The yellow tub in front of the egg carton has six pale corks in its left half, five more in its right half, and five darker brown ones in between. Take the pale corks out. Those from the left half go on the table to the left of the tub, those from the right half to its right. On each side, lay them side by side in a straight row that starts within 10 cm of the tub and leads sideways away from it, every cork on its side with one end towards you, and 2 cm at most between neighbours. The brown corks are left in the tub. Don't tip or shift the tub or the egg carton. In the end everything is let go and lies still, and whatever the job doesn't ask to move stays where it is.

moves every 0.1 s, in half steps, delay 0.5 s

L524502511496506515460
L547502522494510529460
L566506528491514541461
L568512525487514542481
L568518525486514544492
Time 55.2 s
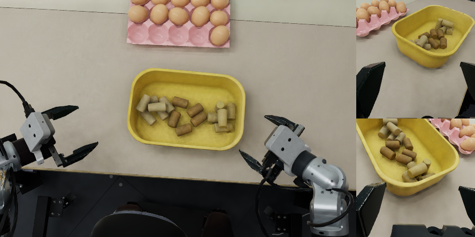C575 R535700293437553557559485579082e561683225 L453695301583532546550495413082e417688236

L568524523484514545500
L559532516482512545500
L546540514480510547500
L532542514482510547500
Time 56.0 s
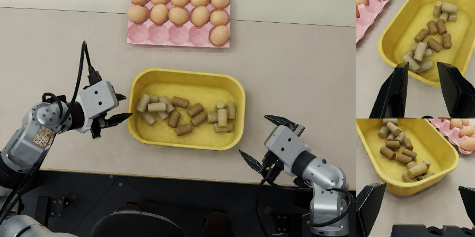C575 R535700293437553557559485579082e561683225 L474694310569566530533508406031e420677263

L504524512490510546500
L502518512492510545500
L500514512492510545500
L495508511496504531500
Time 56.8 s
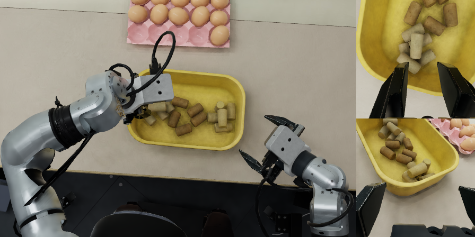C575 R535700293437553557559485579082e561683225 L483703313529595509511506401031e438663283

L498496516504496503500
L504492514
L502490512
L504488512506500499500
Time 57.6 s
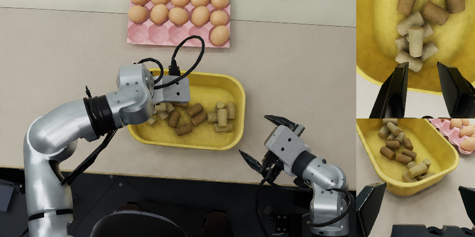C575 R535700293437553557559485579082e561683225 L483707314507600503504503400031e449658286

L503494504
L502496502
hold
hold
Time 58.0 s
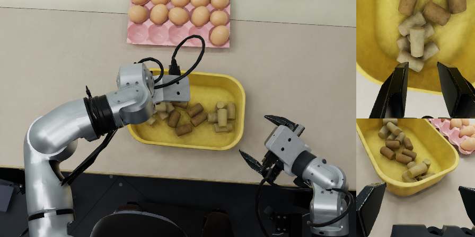C575 R535700293437553557559485579082e561683225 L484706315506600504503504400031e449657286

hold
L510512503497500506500
L523524505493502511500
L517538510492500515500
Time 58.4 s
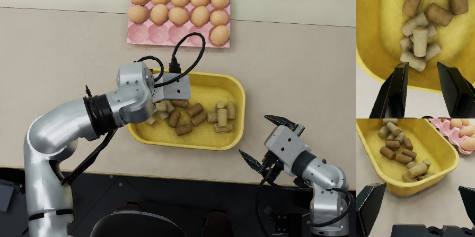C575 R535700293437553557559485579082e561683225 L484705315507600505504505400031e450657286

L503546510492498517500
L495550509496498513500
L490554503497498508500
L488546504
L492534503
L496520501
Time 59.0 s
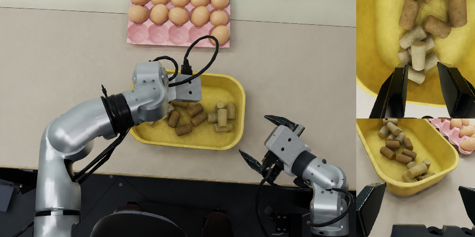C575 R535700293437553557559485579082e561683225 L488709316502600502502502400031e456659286

L496512501
L496506499498500500479
L496504499498500500479
L496504497498500500488
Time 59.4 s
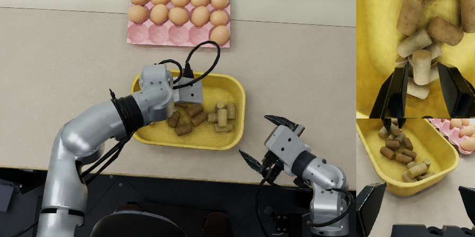C575 R535700293437553557559485579082e561683225 L488717316498600500502500400031e460663286

L496502499498498502492
L496486499498498502492
L496470499500498502492
L496454501502516502490
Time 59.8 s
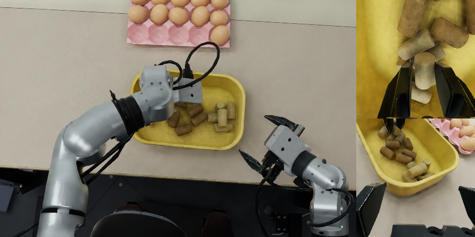C575 R535700293437553557559485579082e561683225 L488718317498600500502500400021e460663286

L494450499501532504490
L496450497501546504490
L497450496501550504490
L497468496501534504490
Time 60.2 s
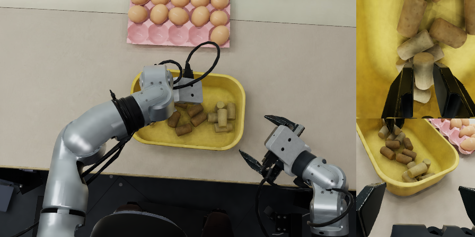C575 R535700293437553557559485579082e561683225 L488716317498600500502500400019e460663286

L498488498499516504490
hold
hold
hold
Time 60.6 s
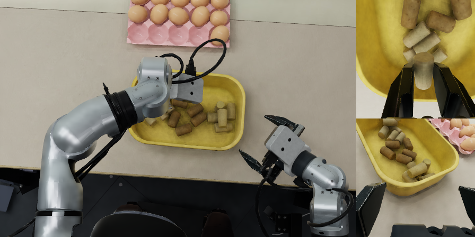C575 R535700293437553557559485579082e561683225 L488707317498600502486501401019e458657286

hold
hold
hold
hold
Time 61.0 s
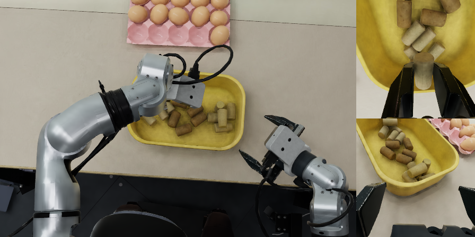C575 R535700293437553557559485579082e561683225 L488704316497600501474500403019e456654286

R496500503503488492460 L485498496502516500490
R493500505506476483460 L472496490502532502490
R493504505507468475463 L464496485502544502490
R493506505506466473482 L465500480500550502490
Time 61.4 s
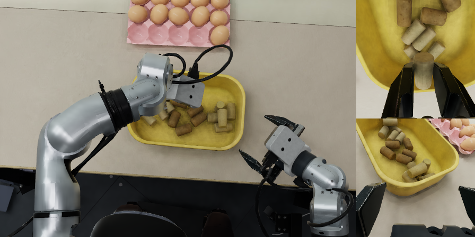C575 R535700293437553557559485579082e561683225 L488705317496600501475500403019e456654286

R493506505506466473493 L465502480500550502490
R495506505508466473500 L465504478501550504490e452480486
R495508505508466473500 L467506476501548504490e455478484
R495506505508466473500 L464506474498548502490
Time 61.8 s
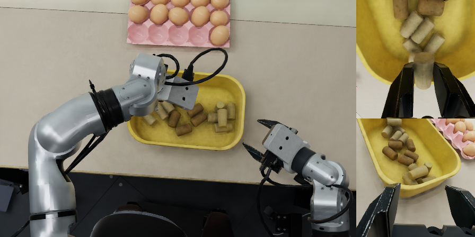C575 R534700294435556552549479585039e562682228 L484703316496600503462501407019e450653286

R495506505506466473500 L464510474496548501490
R497506504506466473500 L467508478498548500490
R497506504506468473500 L467510480500548502490
R497506504508468471500 L465514478500548502490
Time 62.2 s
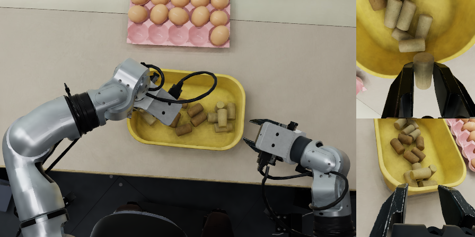C575 R533700295434562542530470591033e563680233 L477703314495600507441502419019e442651284

R497506504508466471500 L465516478500550502490
R499504506508466471500e504470534 L465518478500550502490
R499504506506466473500e504466534 L467522480498548502490
R497506504506466473500 L467526480498548502490
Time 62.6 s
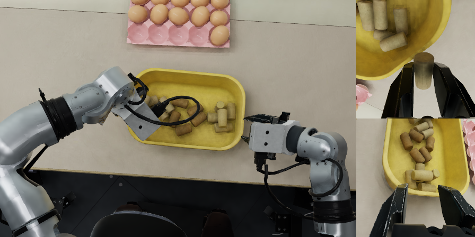C575 R531701296435569532506462592033e563678239 L471703311496600507421501438019e435649281

R493506505507466477500 L471532482498548502490
R497506506509468475500 L472536484500546502490
R495506507509468475500 L478540485498546502490
R495504509508466473500e494468533 L480542488499546504490
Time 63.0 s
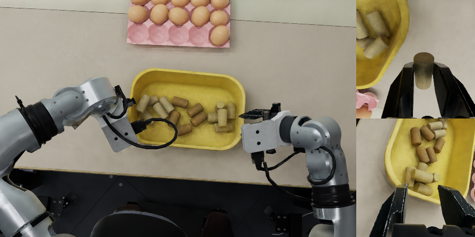C575 R531701298442578524480458589033e562675245 L465705308497599510407501463019e429649277

R497502508508466473500e494462533 L487546490499546504490
R499504506506466473500 L493548491498546502490
R495506505505468477500 L495548491498530500490
R497504508507468475500 L497548492498512500490
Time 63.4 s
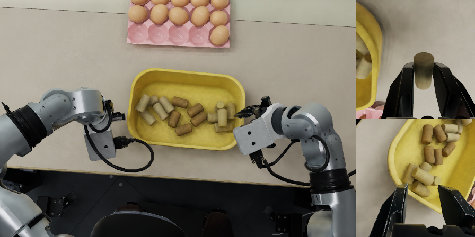C575 R530702299449584517457458580033e562671250 L460709306499599512400500491019e426650275

R497504508508468473500e486472528 L501540494
R497502510510468472500e486466528 L503532496
R499504508508468473500 L503518496
R499508508507468475500 L505512493
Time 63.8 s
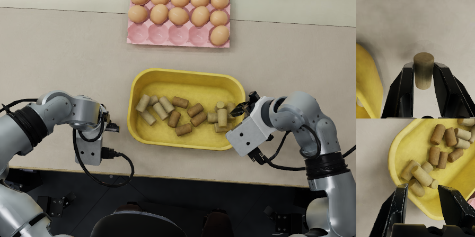C575 R529702301459591512435463567033e560667256 L458716305500599513402498518019e426653275

R495504511509466475500 L505506491496498499506
R500502512510466472500 L503506492
R500502512510466472500e481468523 L503506492496500499514
R500502512510468472500e481464523 L503504492
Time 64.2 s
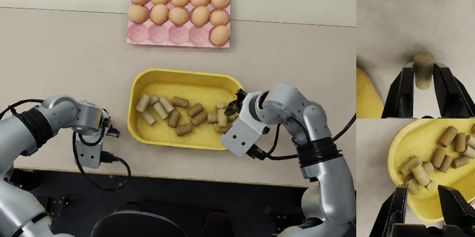C575 R529702303473596509417472548033e557663261 L458722304500599513402497522019e427656276

R501504510508468473500 L501502492
R501508508506470473500 L501500492498500498492
R495504511509468475500 L501486494498498498491
R500500514511468474500 L501470496498498498494
